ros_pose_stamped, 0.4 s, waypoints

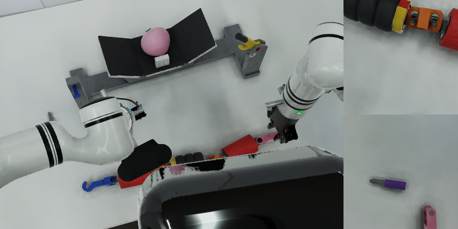R 260 -217 61, 0 1 -100, -100 -9 0, 22. L 363 83 55, 37 -9 -92, -21 96 -18, 11. Camera 16 71 922, 36 -9 -93, -24 -97 0
right_pose: {position: {x: 0.2598, y: -0.2172, z: 0.0611}, orientation: {x: -0.738, y: 0.675, z: 0.004, w: 0.001}}
right_gripper: {position: 0.0220}
left_pose: {position: {x: 0.3634, y: 0.0833, z: 0.0550}, orientation: {x: -0.123, y: 0.973, z: -0.068, w: 0.183}}
left_gripper: {position: 0.0112}

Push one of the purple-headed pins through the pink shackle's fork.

right_pose: {position: {x: 0.2830, y: -0.2483, z: 0.1071}, orientation: {x: -0.738, y: 0.675, z: 0.000, w: 0.000}}
right_gripper: {position: 0.0226}
left_pose: {position: {x: 0.3509, y: 0.0540, z: 0.0660}, orientation: {x: -0.211, y: 0.954, z: -0.138, w: 0.164}}
left_gripper: {position: 0.0000}
